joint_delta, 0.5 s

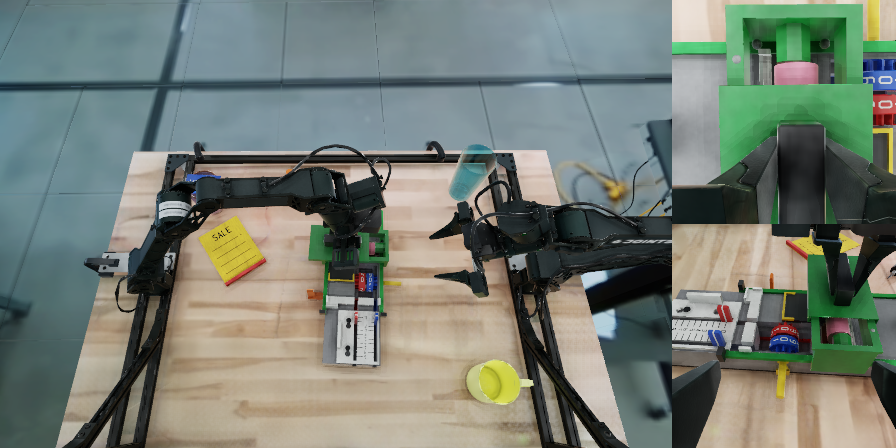R joints -2 39 32 -26 -3 -2, 5 -197 194, -1 85 -53, 100 2 0, 81. L joints 9 127 112 -59 4 12, 73 -26 116, -2 -30 -95, -100 5 0, 22. Camera -262 10 937, 42 0 -91, 0 -100 -1

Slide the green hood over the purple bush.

L495522535492493492478
